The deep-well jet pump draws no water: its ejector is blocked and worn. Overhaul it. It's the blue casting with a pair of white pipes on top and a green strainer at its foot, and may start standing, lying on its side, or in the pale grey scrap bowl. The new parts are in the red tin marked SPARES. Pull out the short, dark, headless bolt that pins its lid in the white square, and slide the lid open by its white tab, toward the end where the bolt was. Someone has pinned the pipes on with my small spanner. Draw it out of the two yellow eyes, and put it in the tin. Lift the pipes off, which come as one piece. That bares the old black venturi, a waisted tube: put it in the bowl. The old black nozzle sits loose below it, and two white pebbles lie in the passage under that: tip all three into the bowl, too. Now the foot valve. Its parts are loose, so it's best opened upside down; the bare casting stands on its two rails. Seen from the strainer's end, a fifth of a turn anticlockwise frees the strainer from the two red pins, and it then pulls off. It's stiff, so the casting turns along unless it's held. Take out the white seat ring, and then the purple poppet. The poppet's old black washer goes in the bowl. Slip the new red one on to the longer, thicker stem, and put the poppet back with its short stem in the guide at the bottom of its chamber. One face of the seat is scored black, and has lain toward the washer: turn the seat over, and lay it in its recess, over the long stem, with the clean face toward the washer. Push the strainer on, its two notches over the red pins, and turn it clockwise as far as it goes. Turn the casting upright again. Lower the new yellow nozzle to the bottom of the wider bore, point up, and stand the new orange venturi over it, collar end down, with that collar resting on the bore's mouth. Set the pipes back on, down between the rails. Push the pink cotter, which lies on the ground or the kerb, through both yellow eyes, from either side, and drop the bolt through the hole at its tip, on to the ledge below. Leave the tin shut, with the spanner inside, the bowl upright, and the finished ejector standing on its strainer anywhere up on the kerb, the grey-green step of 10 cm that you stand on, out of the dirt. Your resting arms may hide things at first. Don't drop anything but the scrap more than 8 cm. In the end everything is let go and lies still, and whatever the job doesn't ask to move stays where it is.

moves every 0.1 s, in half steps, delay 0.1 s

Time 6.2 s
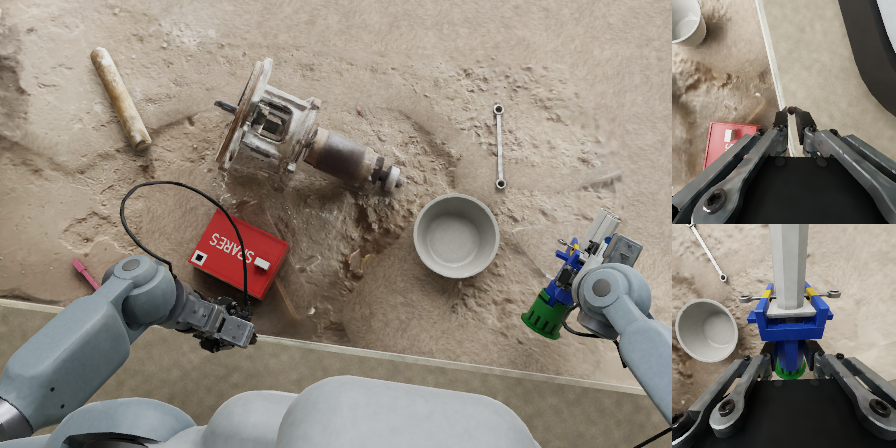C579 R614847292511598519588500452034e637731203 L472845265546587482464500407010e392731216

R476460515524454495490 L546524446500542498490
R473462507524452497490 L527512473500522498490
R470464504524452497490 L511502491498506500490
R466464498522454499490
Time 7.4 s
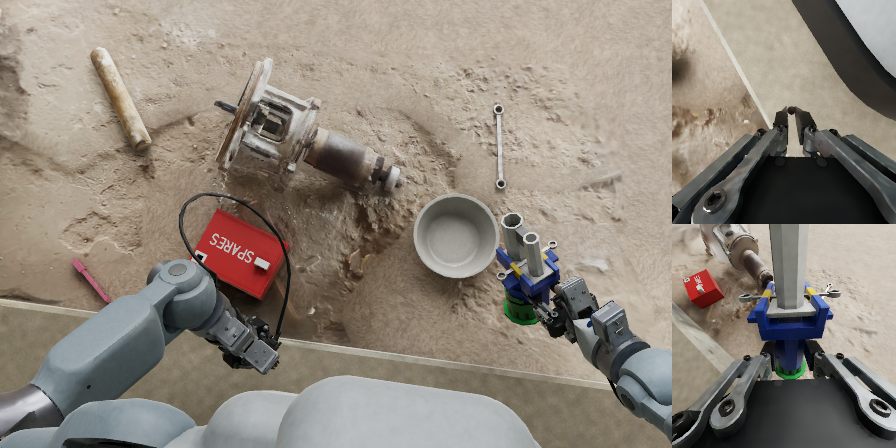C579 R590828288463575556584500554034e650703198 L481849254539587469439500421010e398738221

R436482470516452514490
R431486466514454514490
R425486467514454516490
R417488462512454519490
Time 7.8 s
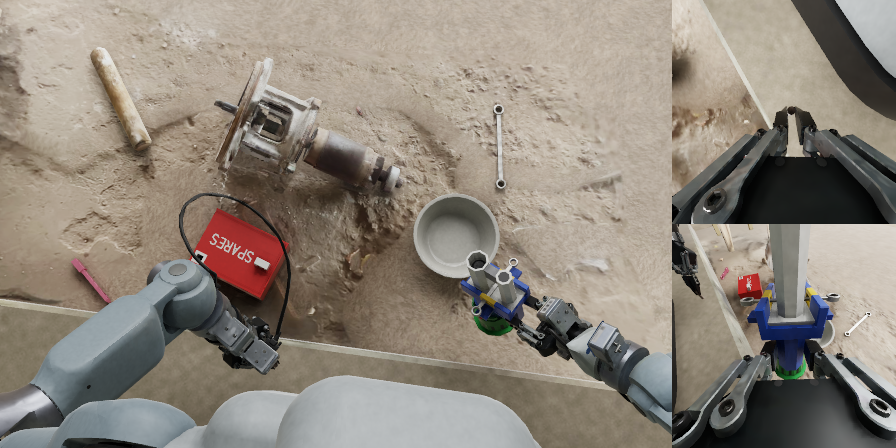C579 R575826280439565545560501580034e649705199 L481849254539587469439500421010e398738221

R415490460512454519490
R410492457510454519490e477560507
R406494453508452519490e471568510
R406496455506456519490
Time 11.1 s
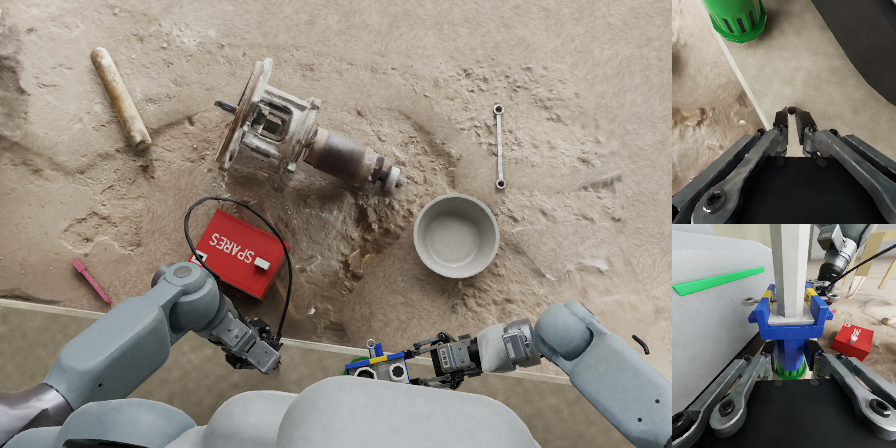C579 R526826250408534480479499598034e631739210 L481856254539587469439500421010e401742221

L498510500
L500500500
hold
L500498500
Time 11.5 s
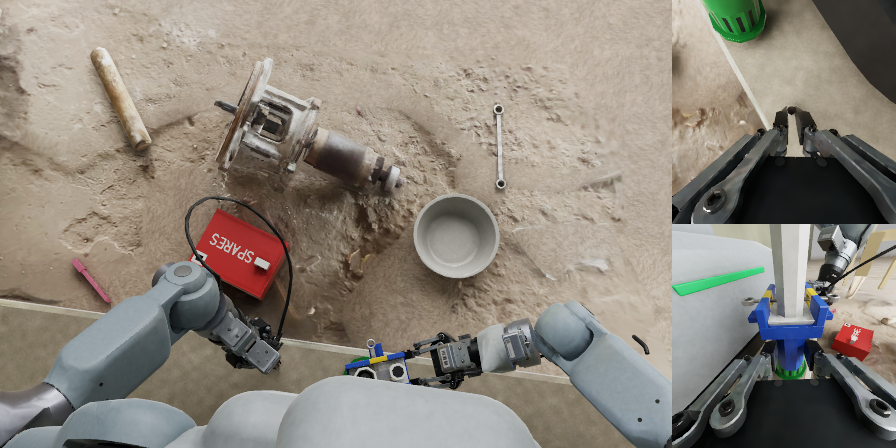C579 R526826250408534480479499598034e631739210 L481856254539586469438500421010e401742221

hold
hold
L496502499
L496502499
L496502500
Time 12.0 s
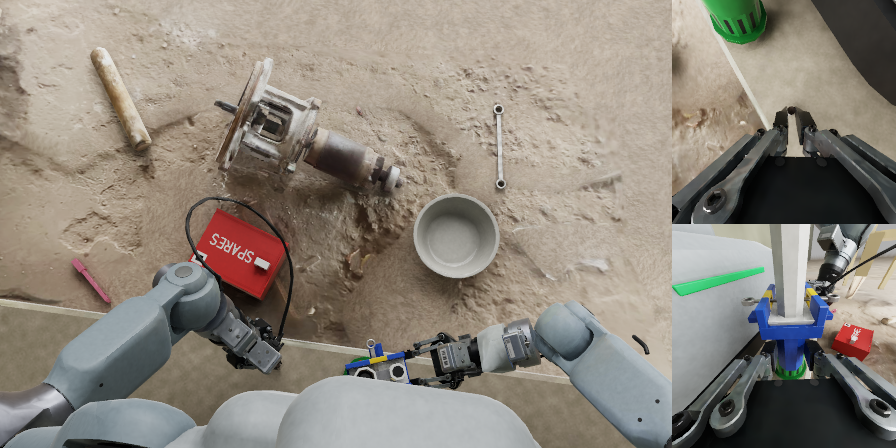C579 R526826250408534480479499598034e630739210 L482856254539586469439500421010e401742221

L496500500
L496500500
R500506502
R498512500498500502490
R500518500
R502516500
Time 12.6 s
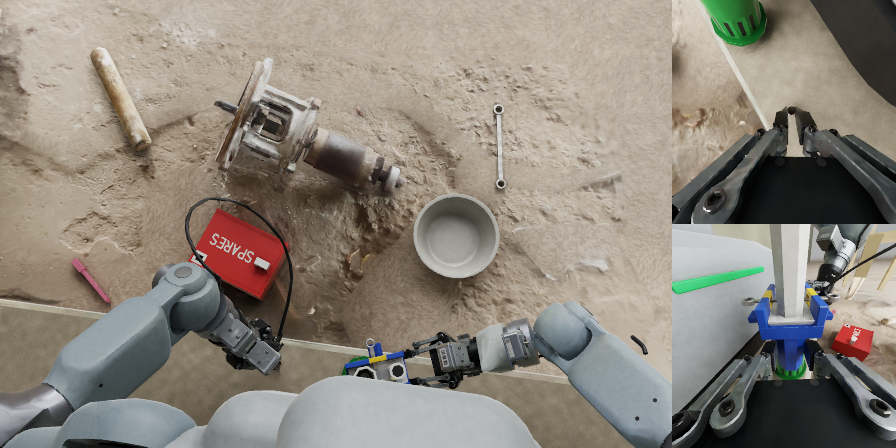C579 R526827250408533480479499598034e630740211 L482856254539587469439500421010e401742221

R504516500
R502516500500498502490
R502518498e481518494
R502516498e483516490
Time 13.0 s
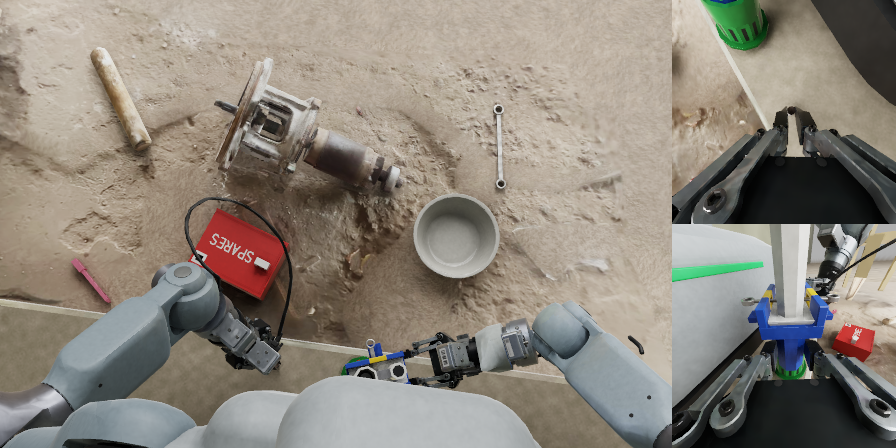C579 R526829251407532480479499598034e628741211 L481856254539587469439500421010e401742221

R502514500
R502512500
R502514498
R502514498
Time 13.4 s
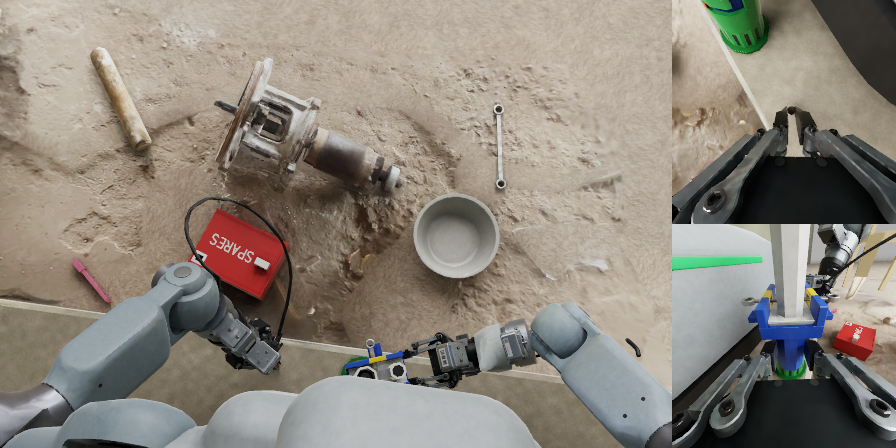C579 R526831251407531480479499598034e625744210 L481856254539587469439500421010e401742221

R504514498
R504514498e487512492
R504518498e485514490
R506520497
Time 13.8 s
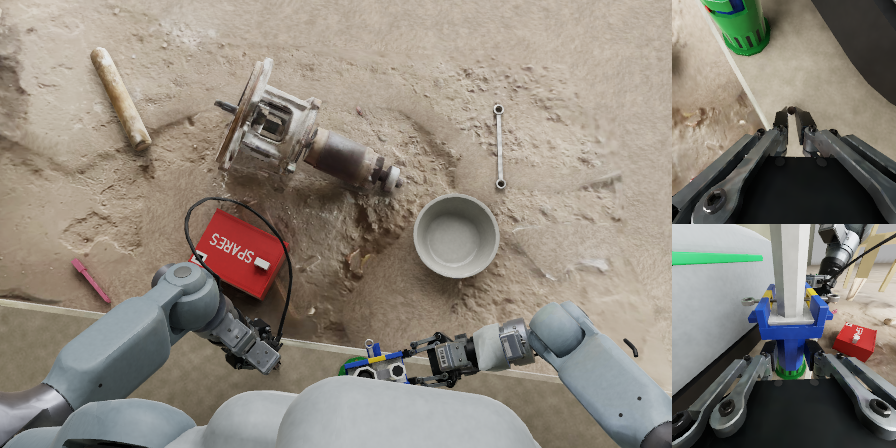C579 R526832251407531480478498598034e624745210 L481856254539587469439500421010e401742221

R508524497
R500500500500500500490
hold
hold
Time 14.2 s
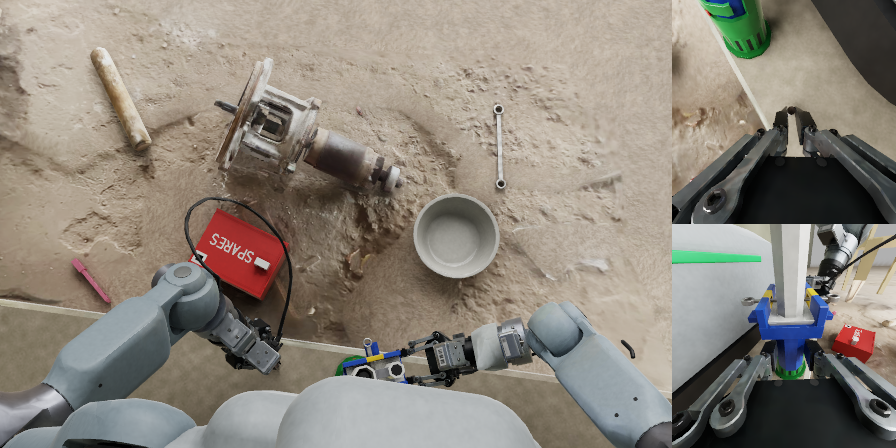C579 R525832251407530480478498598034e623746209 L481856254539587469439500421010e401742221

hold
hold
L500500500500502500518
L500500500500502500518
L500500500500500498515
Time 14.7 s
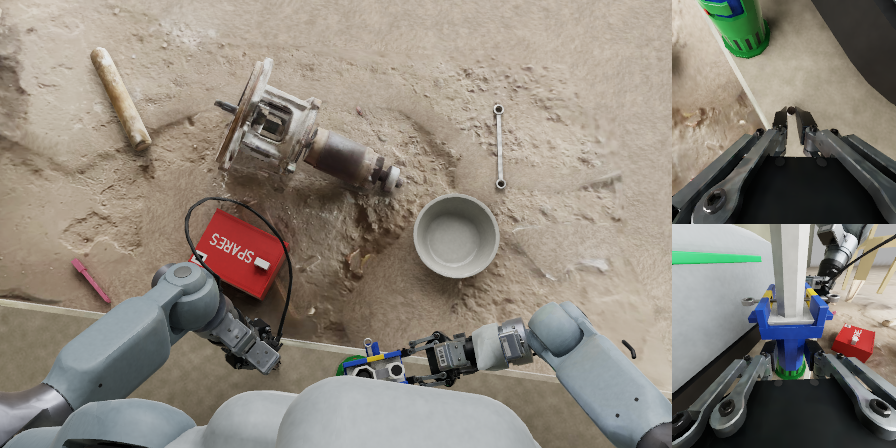C579 R525832251407530480478498598034e623746209 L481856254539587469438500421017e401742221

L500502500500500498505
L498502498
hold
hold
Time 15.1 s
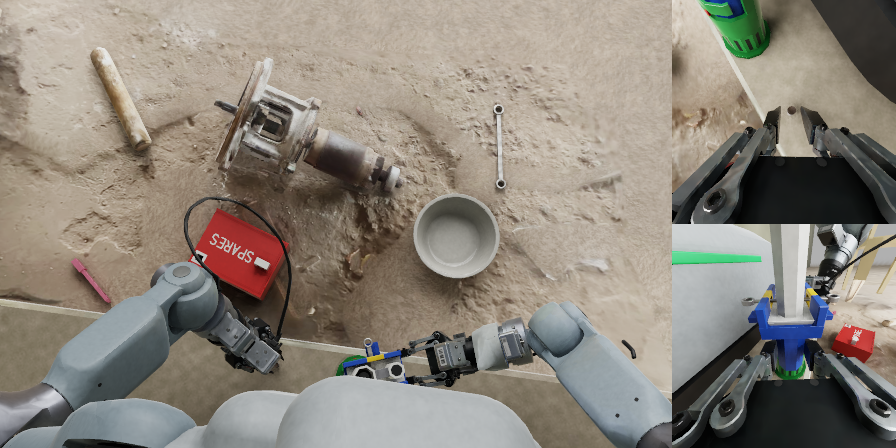C579 R525832251407530480478498598034e623746209 L481856254540586469438500421028e400741221

L493480507
L484460514
L473452542502498504507
L471452558505496507507
L477478591510492513506
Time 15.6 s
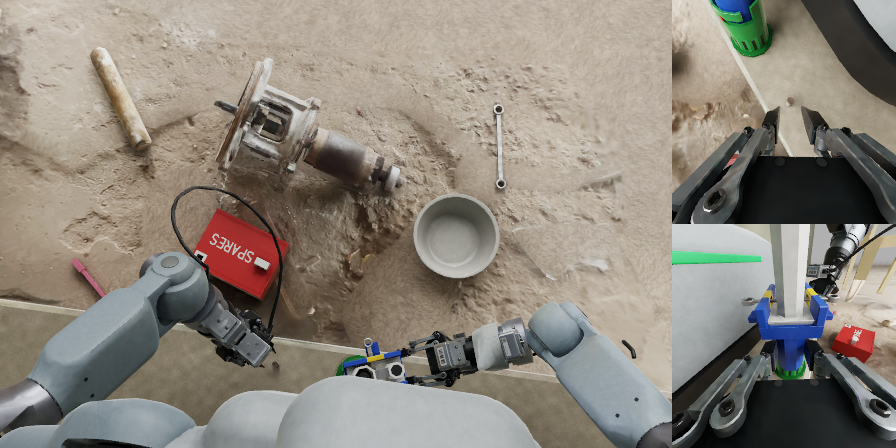C579 R525832251407530480478498598034e623746209 L477849259538587469439499421031e398739223

L484506613514488516500
L489520622514486518500
L485522621513486521500
L487520621514488518500
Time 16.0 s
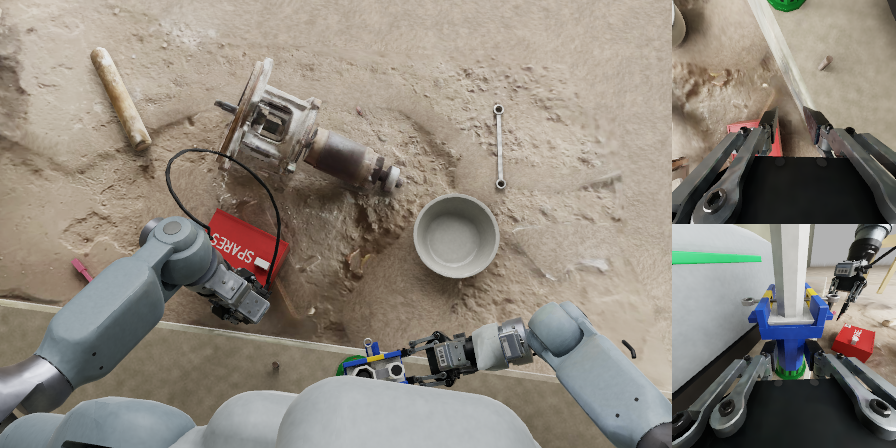C579 R525832251407530480478498598034e623746209 L473850281529594480446499416035e401742229

L486520617514488518500
L488518596510488517500
L491516578508490513500
L495510539503496506500e512502531
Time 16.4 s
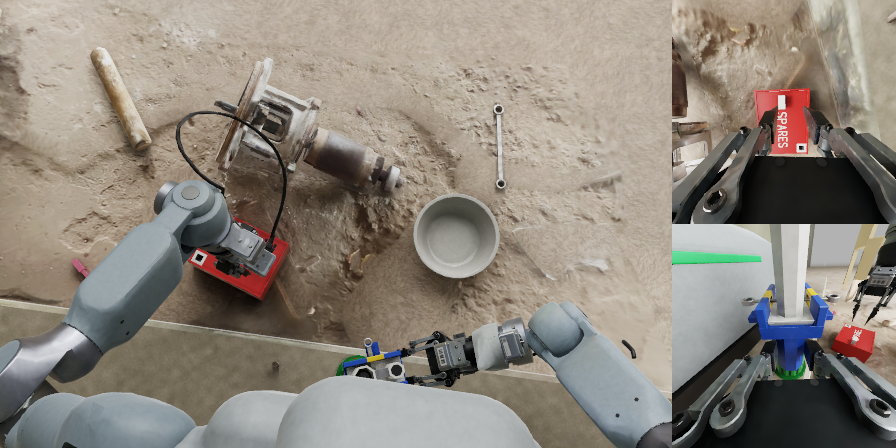C579 R525832251407530480478498598034e623746209 L470854302518598491453501412035e408747238

L499504510e498496516
hold
hold
hold
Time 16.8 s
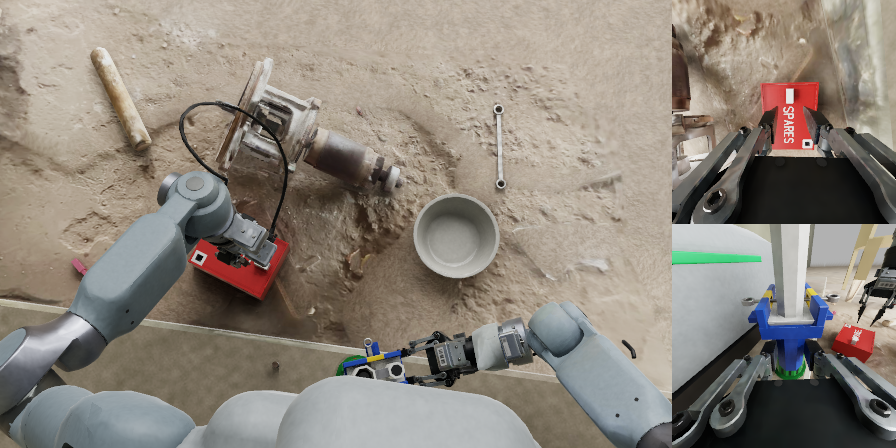C579 R525832251407530480478498598034e623746209 L469854305517598492454501411035e409747241

hold
L506526497
L509552495
L513570488498498500500
L511572489
L507556491
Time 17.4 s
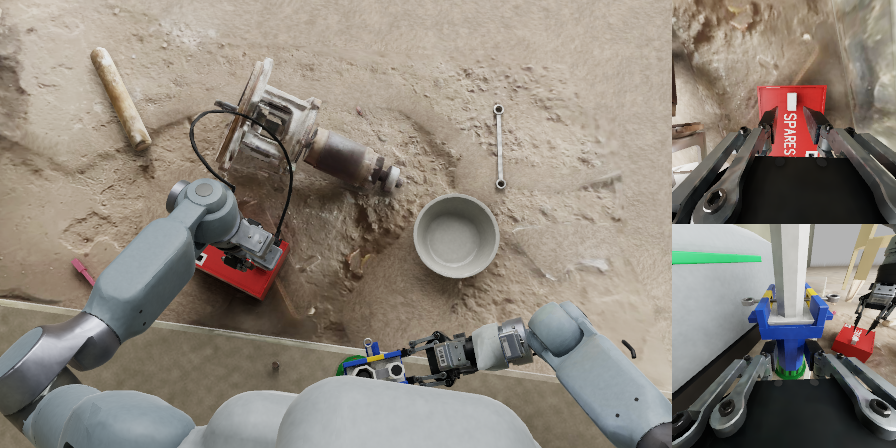C579 R525832251407530480478498598034e623746209 L471863305517598492454501411035e413750242

L505538493
L502520498
L502510500
L502504500500500500464
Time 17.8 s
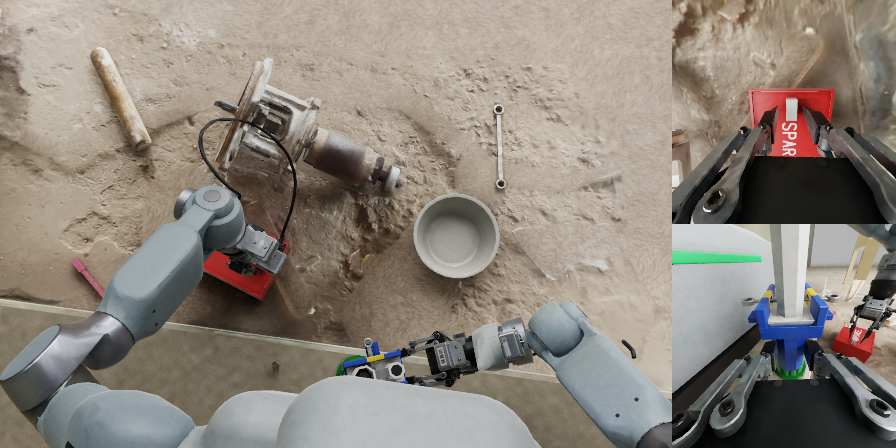C579 R525832251407530480478498598034e623746209 L472871304517598492455500411035e418752243

L504502500500500500465
L504500500500500500475
L504500500500500500487
L504500500500500500486
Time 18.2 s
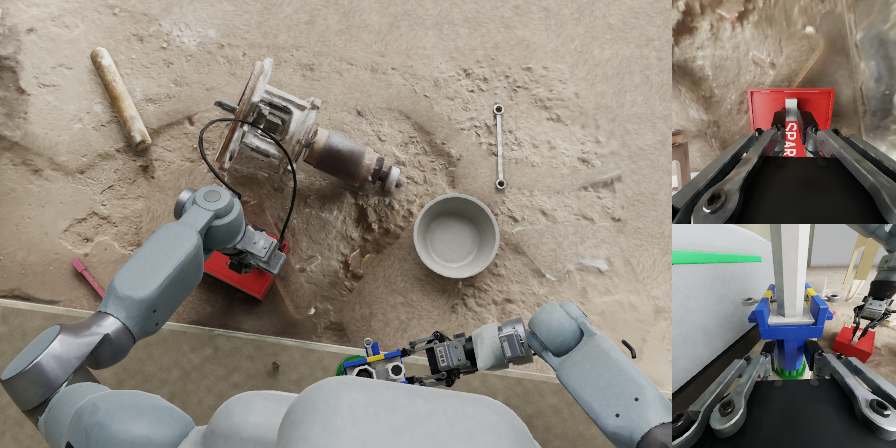C579 R525832251407530480478498598034e623746209 L472871304516598492455500411014e418753243

L504500500500500500486
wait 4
L475500513
L447502527
L415502543
L405502548
L403502548
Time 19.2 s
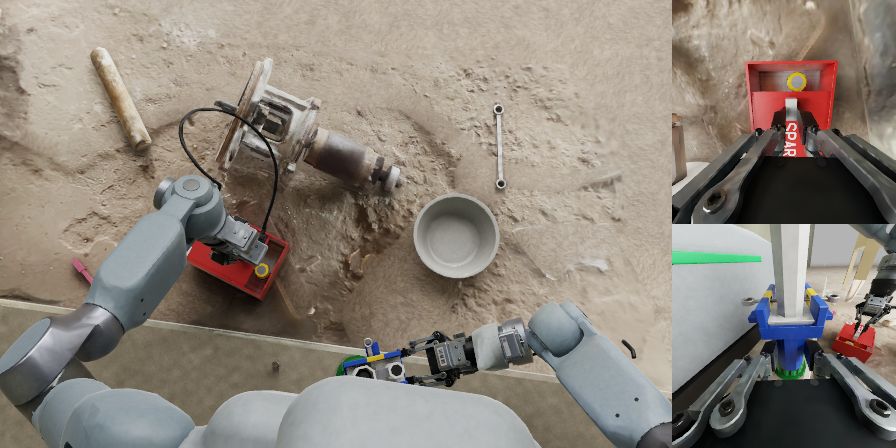C579 R525832251407530480478498598034e623746209 L462871309517598491454500411014e416750246

L405502548
L409502545
L415504543
L437504532
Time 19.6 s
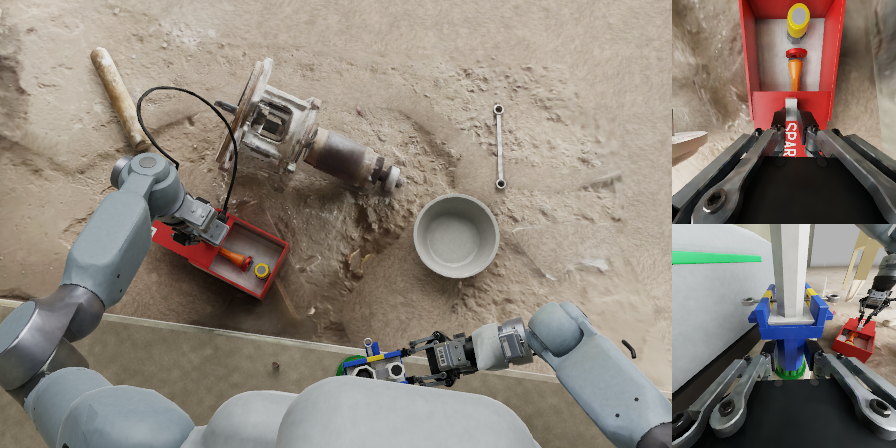C579 R525832251407530480478498598034e623746209 L444871318517598491454500411014e414747251

L458502521
L483502508500500500522
L494502503502500500522
L500502498500500500519
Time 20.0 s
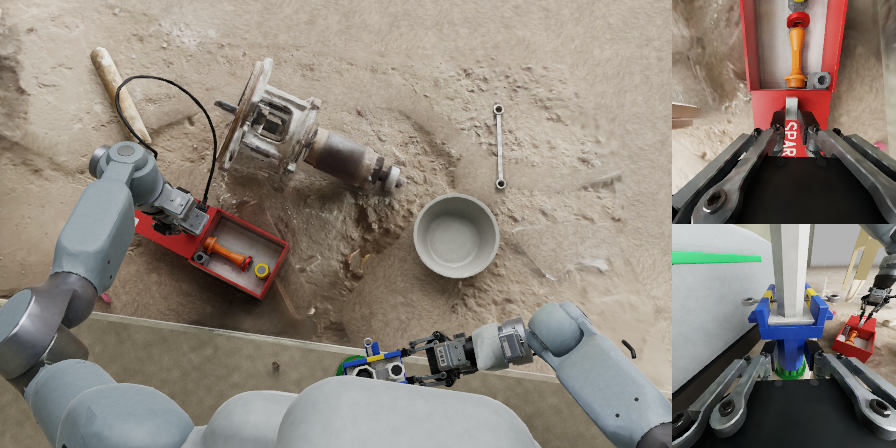C579 R525832251407530480478498598034e623746209 L437872322516598492455500411023e414746254

L500502496500500500505
L500500498
hold
hold
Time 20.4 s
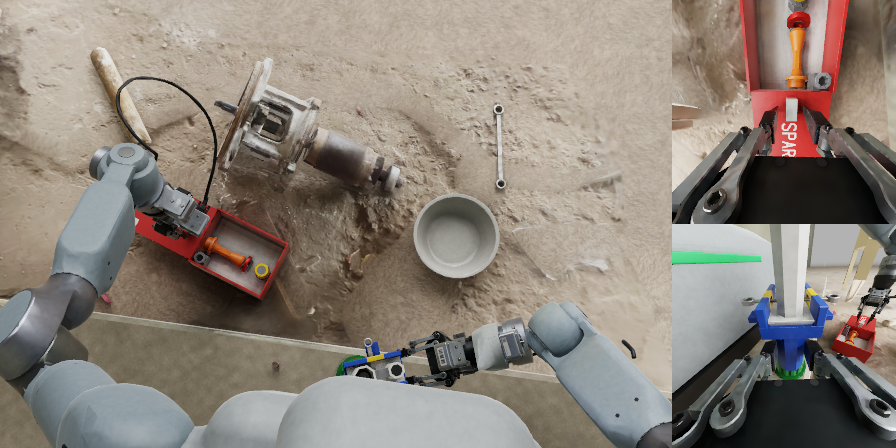C579 R525832251407530480478498598034e623746209 L437872322517598492455501411035e413746254

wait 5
L494470503
L491442505
L527422491498512496500
L573420467493522493500
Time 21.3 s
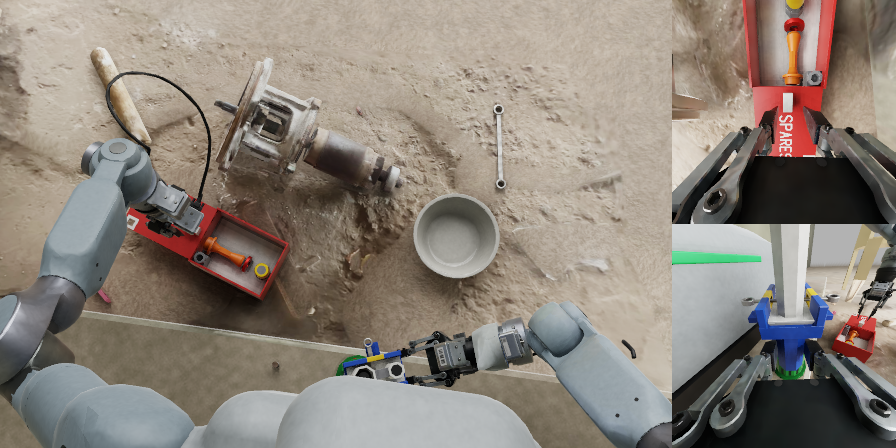C579 R525832251407530480478498598034e623746209 L436864321516598491454499411035e409744252

L605424451491528489500
L606430447491530489500
L606434443491532489500
L606434443491532491500
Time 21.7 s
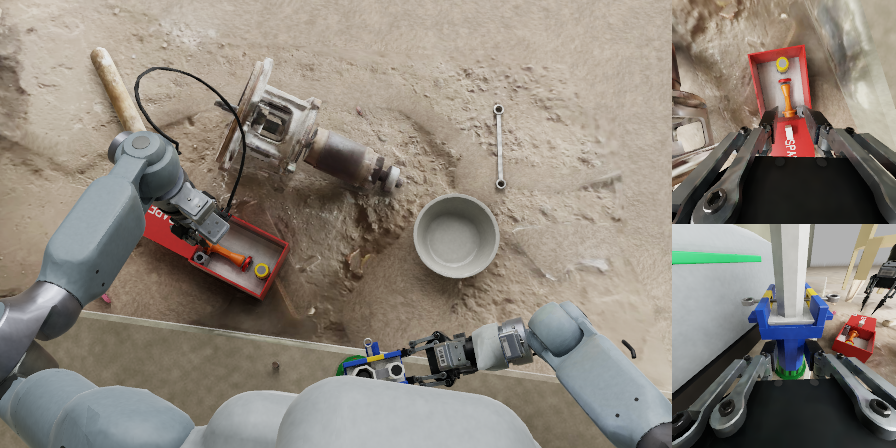C579 R525832251407530480478498598034e623746209 L454850311520596480439496421035e406741250

L604432443489530491500e495484529
L610430446491530489500e499480540
L598432448491532491500
L602434443489532491500
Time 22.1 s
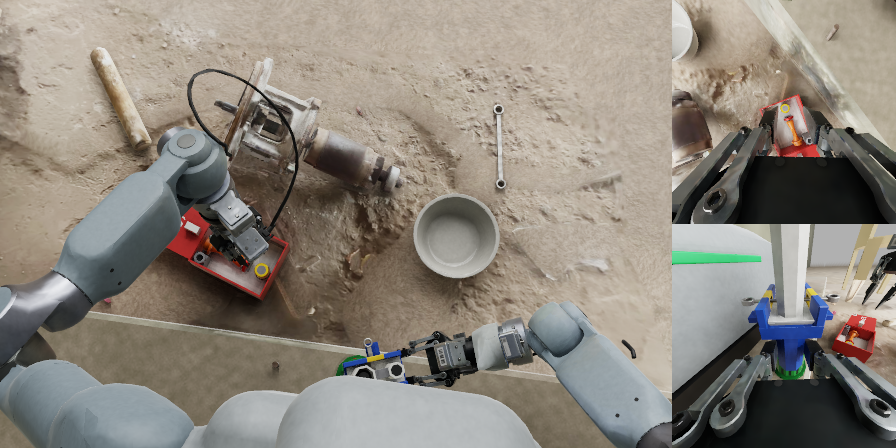C579 R525832251407530480478498598034e623746209 L474836299520593468424495436035e406739255

L608432444491530489500e526496549
L608432444491530489500e519474572
L598434446491532491500
L596434446491532491500
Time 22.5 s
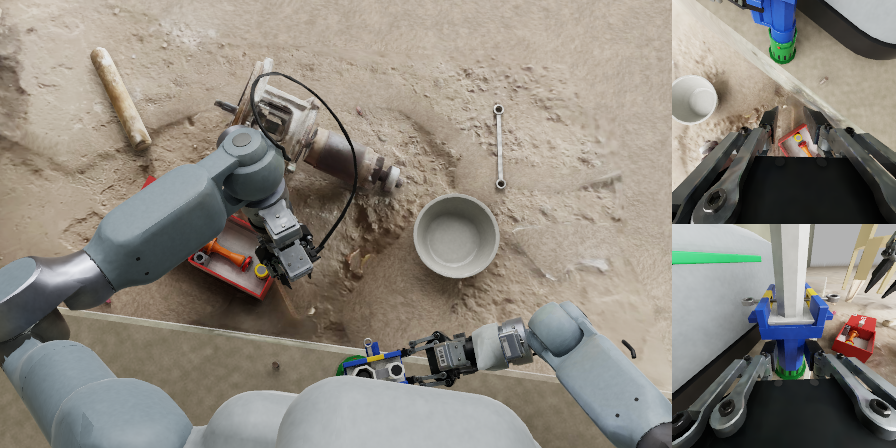C579 R525832251407530480478498598034e623746209 L493824288520589458413496450035e410738263

L600434445491532491500e550464593
L598434446491532493500e560460595
L581446456493528495500
L564456464493522495500
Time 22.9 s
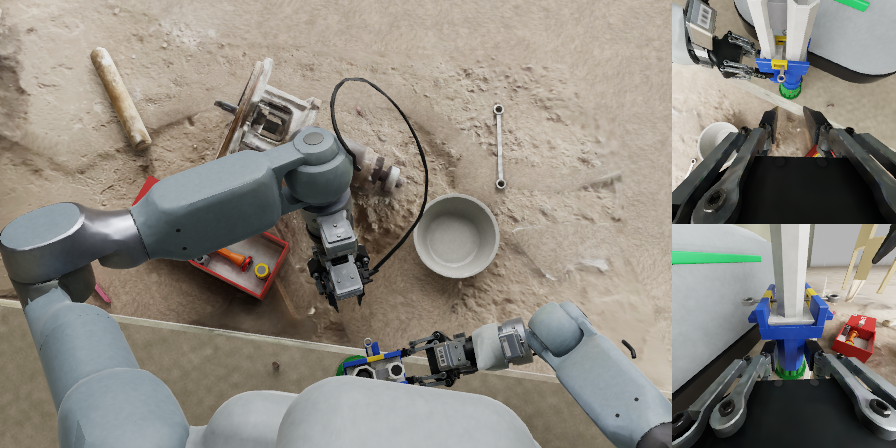C579 R525832251407530480478498598034e623746209 L515809275514583447404499472035e420732281

L532478482496510497500e528482533
L510494499e508486517
L496502502
hold
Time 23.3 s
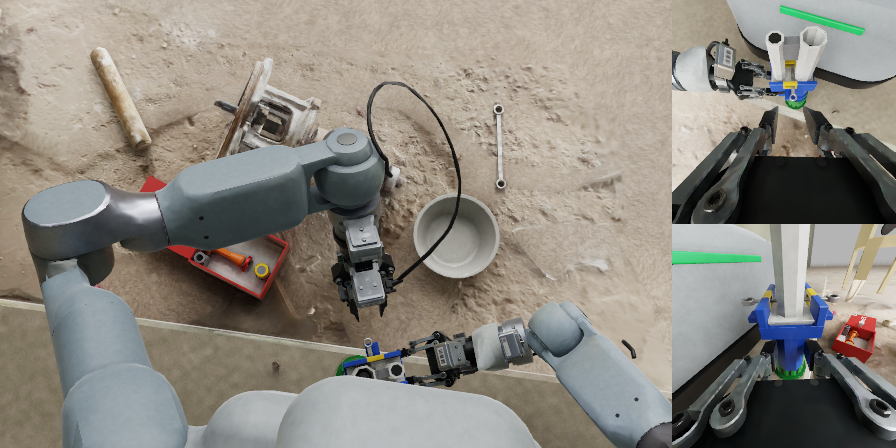C579 R525832251407530480478498598034e623746209 L521805271512582444402501479035e426729287

hold
L496524486
L493546473502498502500
L493560457e498498500
L500560452e505494507
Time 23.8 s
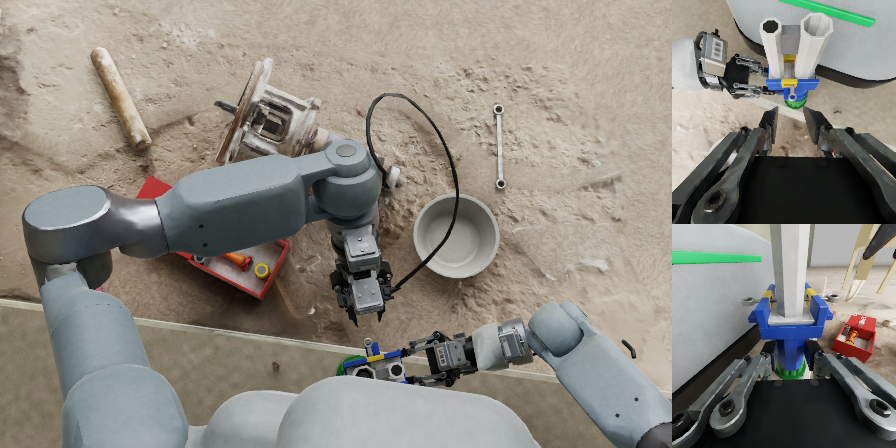C579 R525832251407530480478498598034e623746209 L521811268513582445402501478035e426730286

L498546466
L499532476
L503518488e508486517
L501510492e509476523
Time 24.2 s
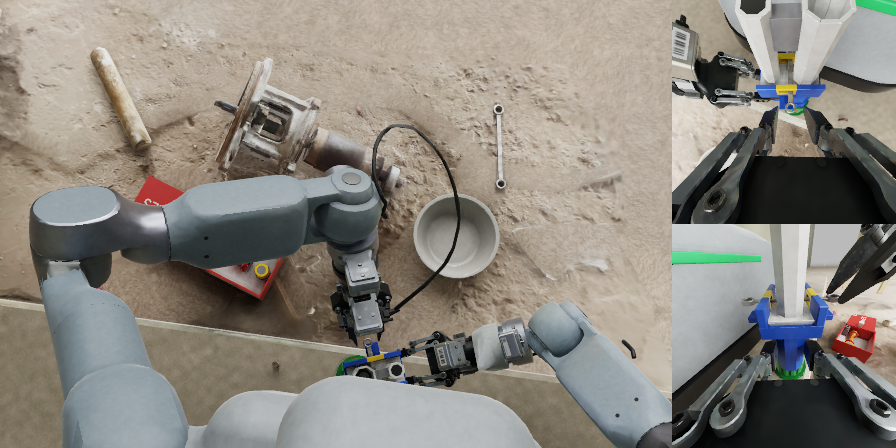C579 R525832251407530480478498598034e623746209 L521818263513582445402500478035e426730286

L498504502502502502465
L500502502500500502465
L502502500500500500476
L500502500500500500485
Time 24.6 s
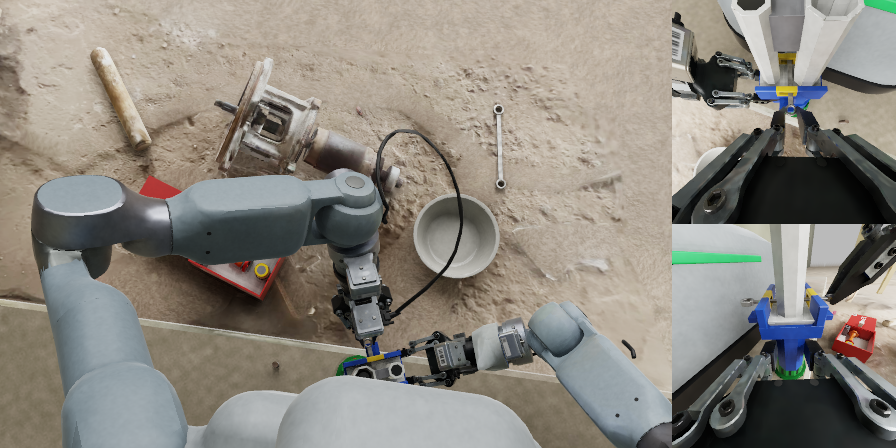C579 R525832251407530480478498598034e623746209 L521819262512582444402500478015e428727289

L500500500500500500485
L500500500500500500485
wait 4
L501500506
L503500512
L504500514
L506500515e513476523
L504500518e513472527
